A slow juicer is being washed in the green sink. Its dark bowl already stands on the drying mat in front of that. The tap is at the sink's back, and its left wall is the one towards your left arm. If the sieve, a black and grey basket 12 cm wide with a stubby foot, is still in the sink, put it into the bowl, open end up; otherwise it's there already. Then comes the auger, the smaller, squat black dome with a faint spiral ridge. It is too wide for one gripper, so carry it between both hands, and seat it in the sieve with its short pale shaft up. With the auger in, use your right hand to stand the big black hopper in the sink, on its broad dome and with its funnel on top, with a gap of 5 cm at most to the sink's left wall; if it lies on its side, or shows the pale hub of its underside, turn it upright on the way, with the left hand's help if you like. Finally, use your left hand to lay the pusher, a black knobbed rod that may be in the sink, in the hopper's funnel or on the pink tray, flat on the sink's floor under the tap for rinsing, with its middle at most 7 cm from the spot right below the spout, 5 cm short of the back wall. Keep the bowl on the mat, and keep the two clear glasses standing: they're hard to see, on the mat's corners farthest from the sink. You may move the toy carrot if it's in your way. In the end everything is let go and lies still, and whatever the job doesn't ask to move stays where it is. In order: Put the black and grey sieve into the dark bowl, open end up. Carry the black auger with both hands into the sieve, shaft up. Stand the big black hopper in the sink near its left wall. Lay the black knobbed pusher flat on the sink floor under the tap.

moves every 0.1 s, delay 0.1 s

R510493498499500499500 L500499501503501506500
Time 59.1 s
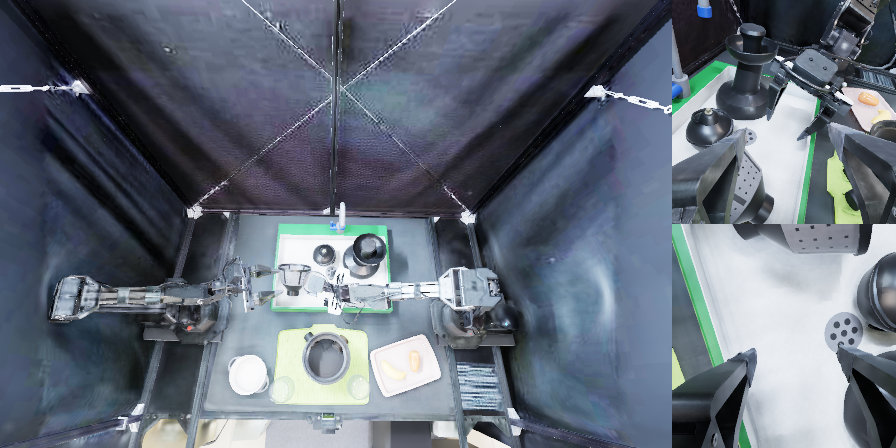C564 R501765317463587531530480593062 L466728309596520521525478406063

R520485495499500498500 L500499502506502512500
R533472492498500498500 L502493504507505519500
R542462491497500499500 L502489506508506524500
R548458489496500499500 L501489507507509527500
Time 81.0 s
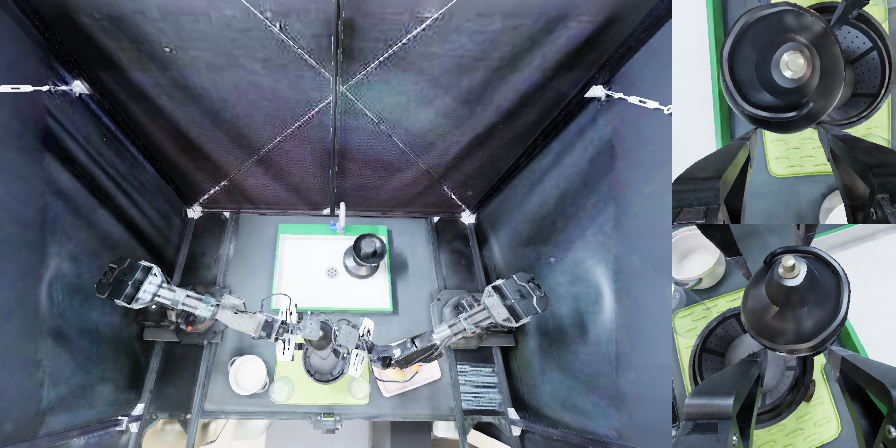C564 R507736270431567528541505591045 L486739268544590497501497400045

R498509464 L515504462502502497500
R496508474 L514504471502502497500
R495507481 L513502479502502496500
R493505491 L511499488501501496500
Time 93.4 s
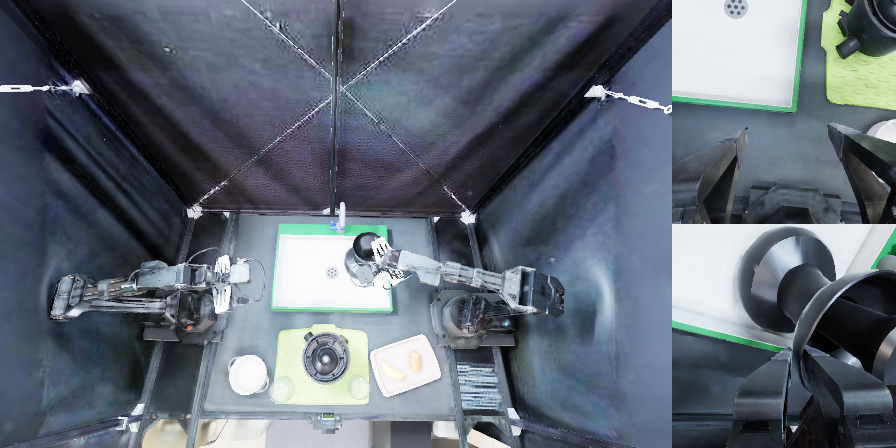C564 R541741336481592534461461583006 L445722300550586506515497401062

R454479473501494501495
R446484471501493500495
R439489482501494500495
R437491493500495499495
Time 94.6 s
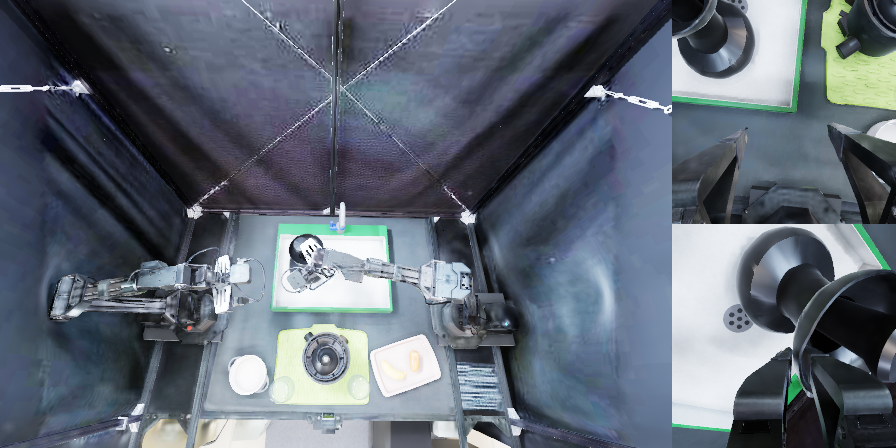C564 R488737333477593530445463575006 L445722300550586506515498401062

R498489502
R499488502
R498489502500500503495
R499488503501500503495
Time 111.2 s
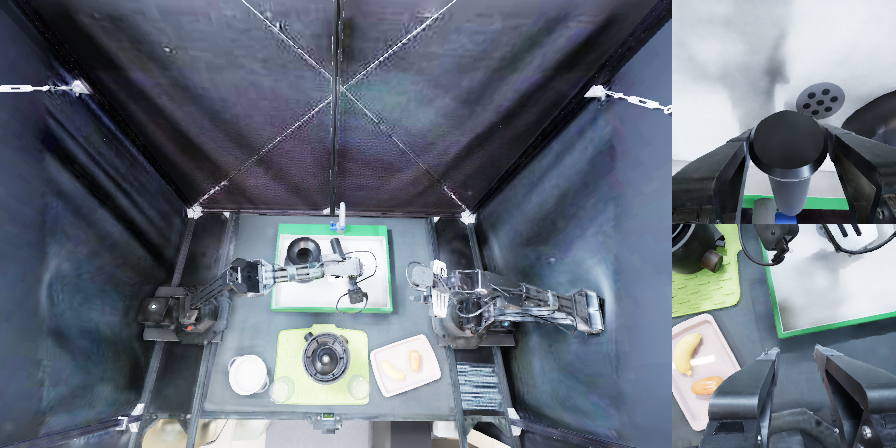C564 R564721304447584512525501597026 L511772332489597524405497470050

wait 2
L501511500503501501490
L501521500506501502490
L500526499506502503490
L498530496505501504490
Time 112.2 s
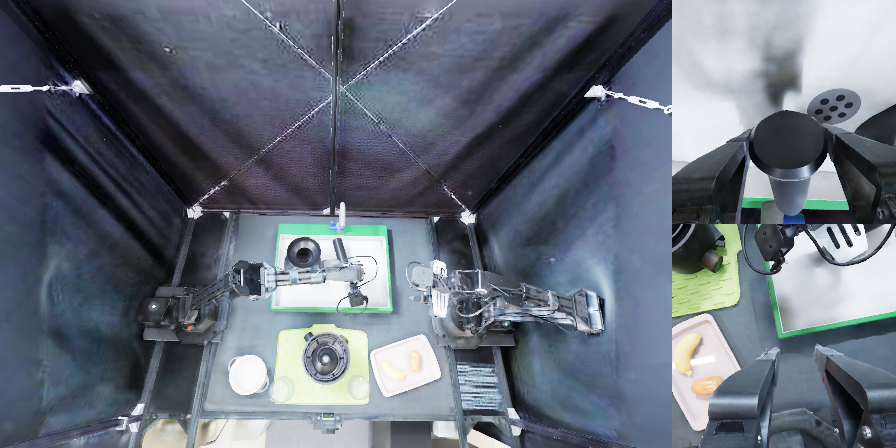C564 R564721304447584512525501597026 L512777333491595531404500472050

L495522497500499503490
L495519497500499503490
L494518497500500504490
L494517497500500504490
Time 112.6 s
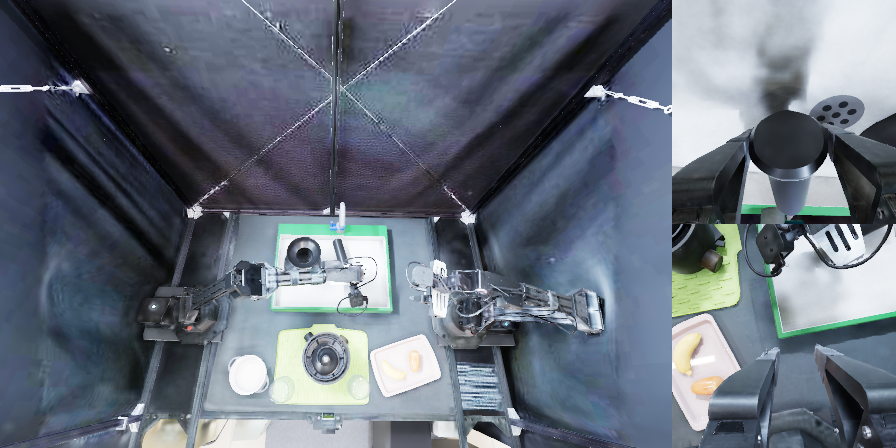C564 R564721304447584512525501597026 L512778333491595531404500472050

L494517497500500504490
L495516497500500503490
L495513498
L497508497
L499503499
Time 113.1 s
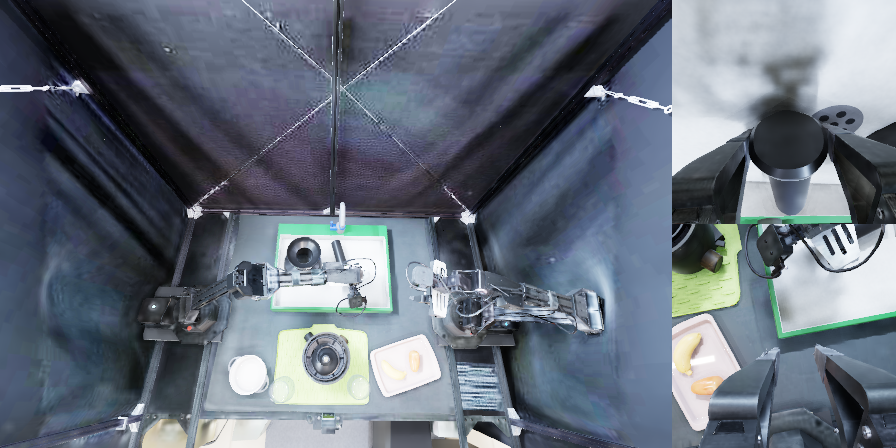C564 R564721304447584512525501597026 L511782333489594531404498472050

L499502500
hold
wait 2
L500501500500500500514
L500500500500500500513
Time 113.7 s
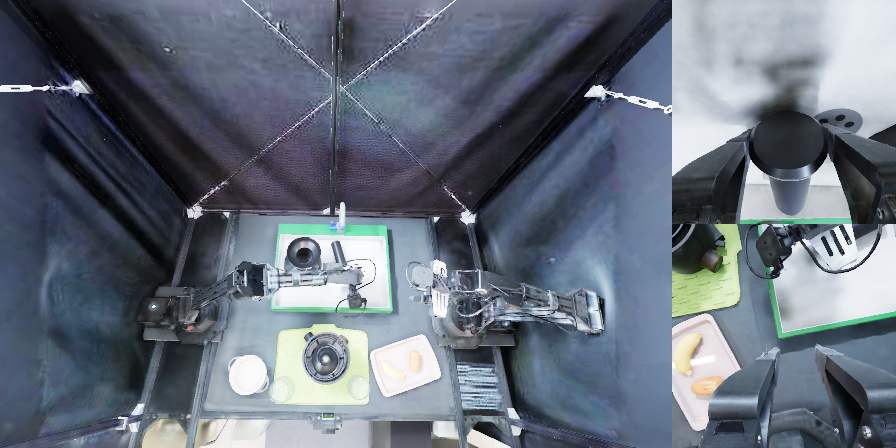C564 R564721304447584512525501597026 L511782333488594531404497472050

L499501500500500501511
hold
hold
hold
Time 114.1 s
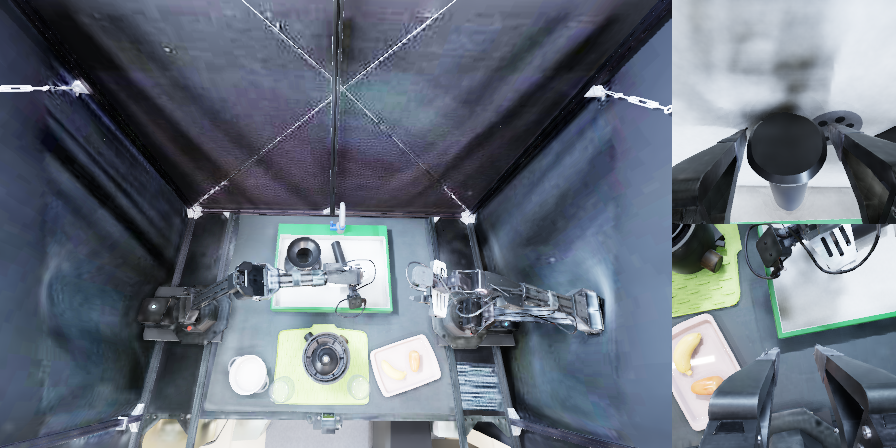C564 R564721304447584512525501597026 L511783333488594531404497472062

hold
L502486497
L503473494
L502460489500498498500
L501449487500496496500
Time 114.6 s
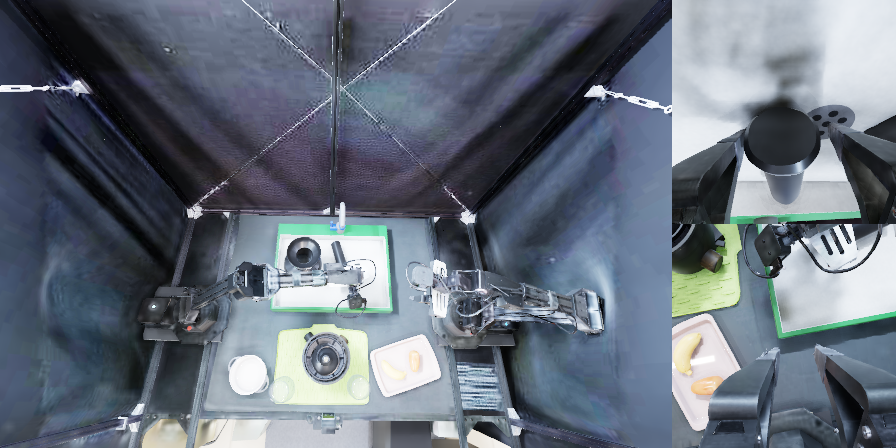C564 R564721304447584512525501597026 L510780332485594531404494471062

L493442484499490491500
L484440482498484488500
L473441480496479485500
L466444479495475484500
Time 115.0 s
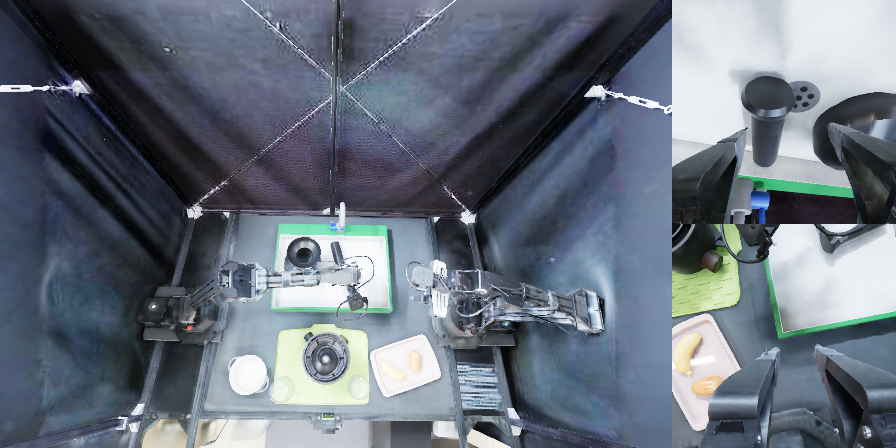C564 R564721304447584512525501597026 L506764326488595528410502457062

L462447478495473483500
L459450477494473483500
L454456478493473483500
L451460478493474484500
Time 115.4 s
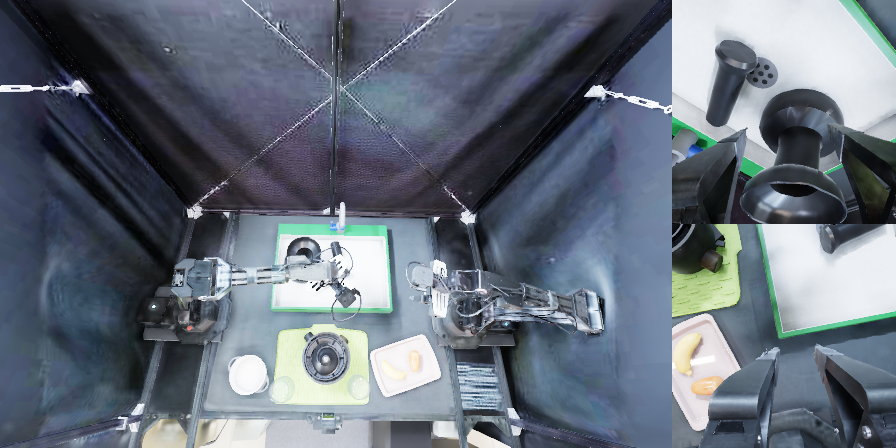C564 R564721304447584512525501597026 L495749319498598521428513432062

L448466479492474484500
L446471480491474484500
L444476481490474484500
L442479483490475484500
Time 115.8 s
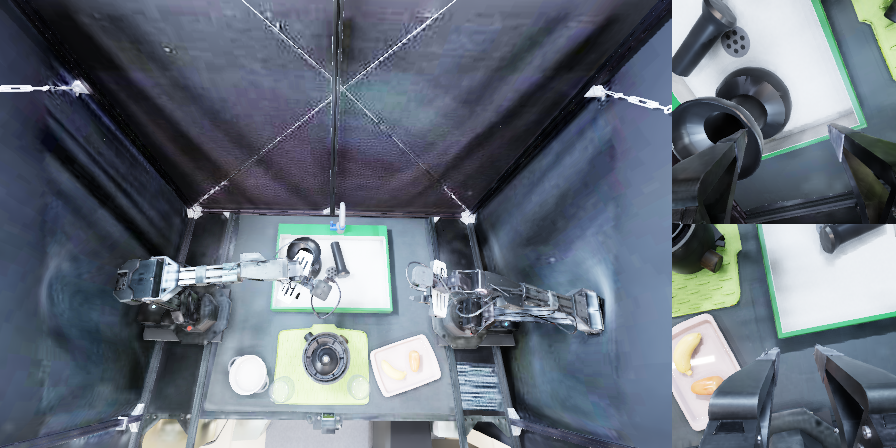C564 R564721304447584512525501597026 L476734310514598513463517408062

L442483484489476483500
L444485485489476482500
L449488487489478481500
L453490489490479481500
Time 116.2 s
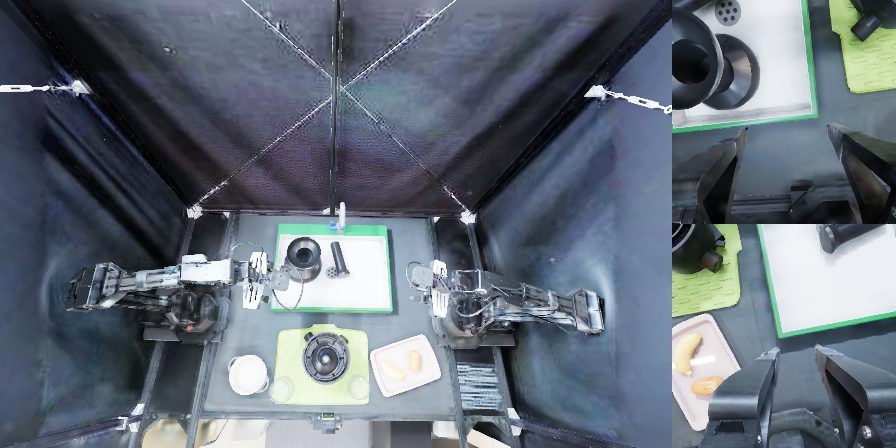C564 R564721304447584512525501597026 L457725303533594507496509400062

L466495492492485485500
L476499494494490489500
L490503497496495495500
L498506499
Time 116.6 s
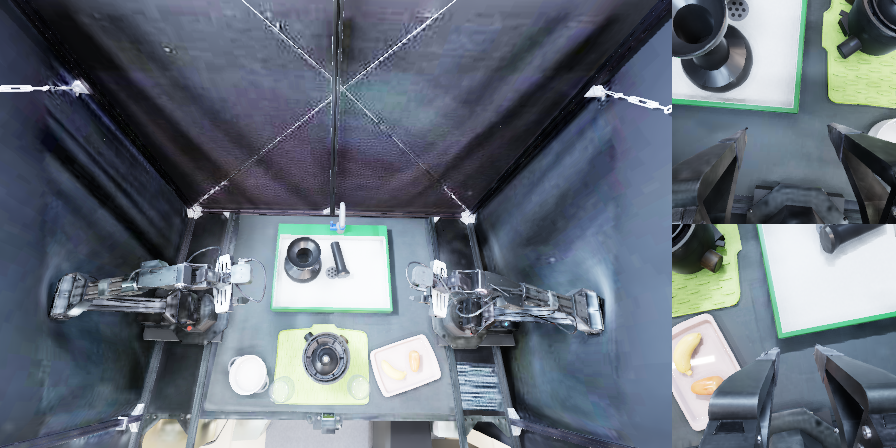C564 R564721304447584512525501597026 L445721300551586506514499401062

L502507500
L503506501
L504506502
L504506502
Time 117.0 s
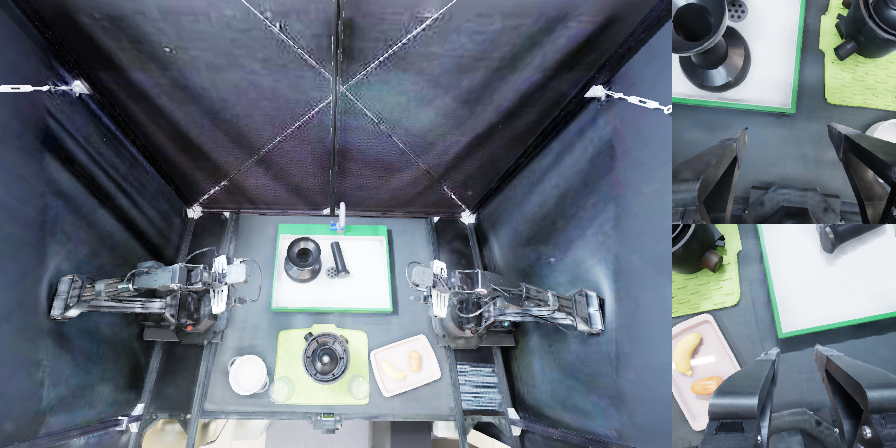C564 R564721304447584512525501597026 L444720300552585506515497401062

L503506501
L501504501
L501502500
hold
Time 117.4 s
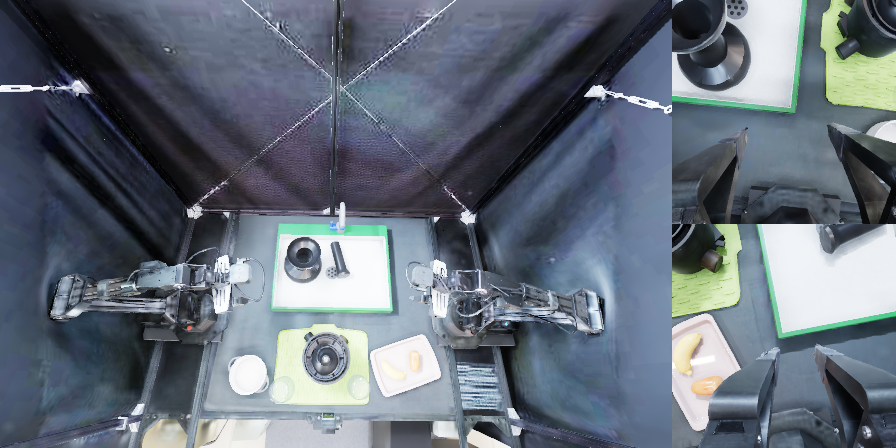C564 R564721304447584512525501597026 L445722300551586506516497401062

hold
hold
hold
hold
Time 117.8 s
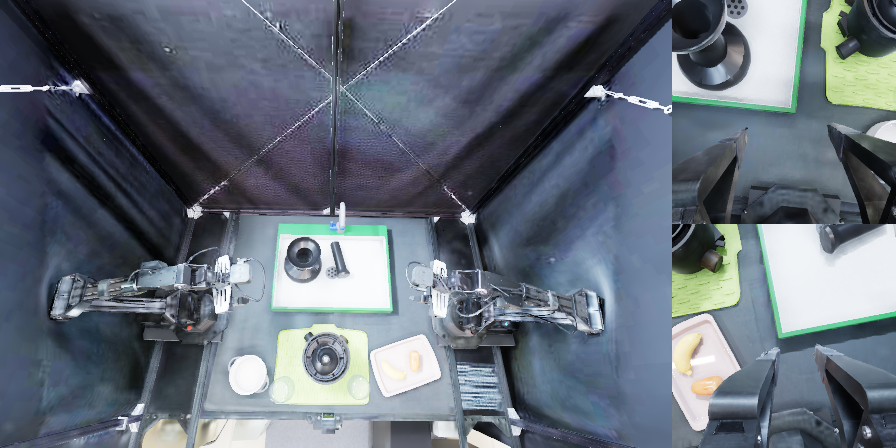C564 R564721304447584512525501597026 L445722300550586506516497401062

hold
hold
hold
hold
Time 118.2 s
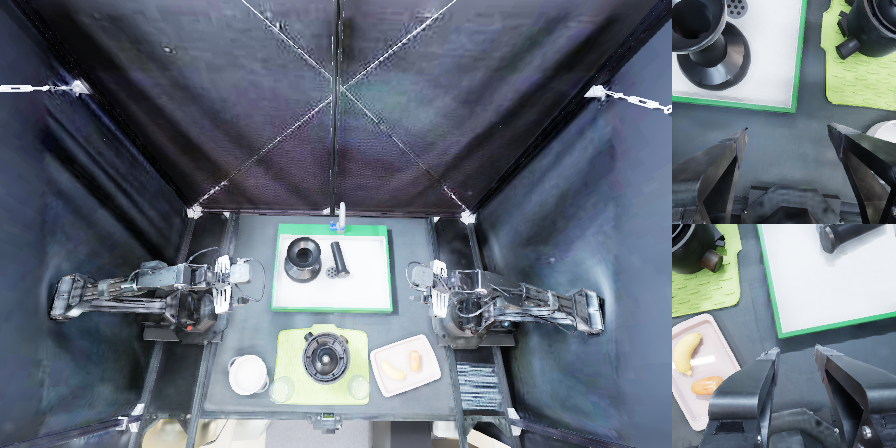C564 R564721304447584512525501597026 L445722300550586506516497401062

hold
hold
hold
hold
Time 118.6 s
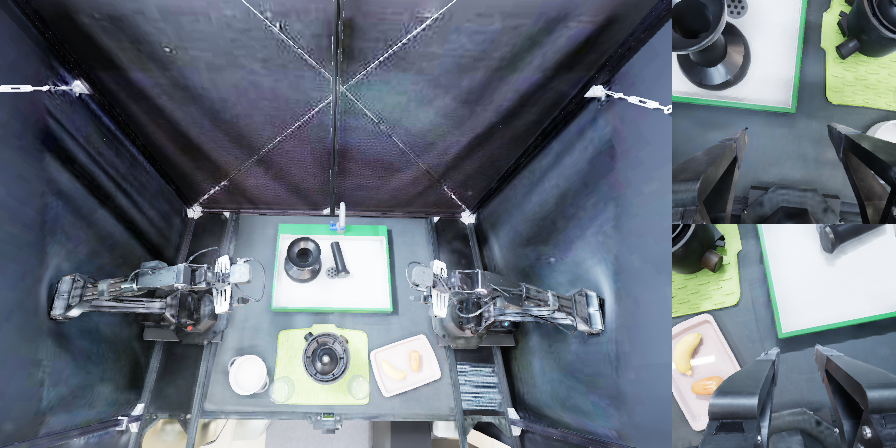C564 R564721304447584512525501597026 L445722300550586506516497401062

done
